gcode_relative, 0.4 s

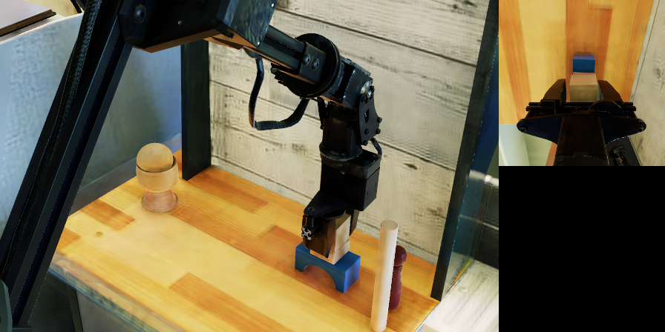R 398 42 58, 0 1 -100, 100 9 0, 41. Camera -85 -266 508, 63 54 -55, 65 -76 0

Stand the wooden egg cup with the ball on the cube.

G91 G1 X3.7 Y0.1 Z15.6 A0.0 B-0.8 C-0.1 S43.7
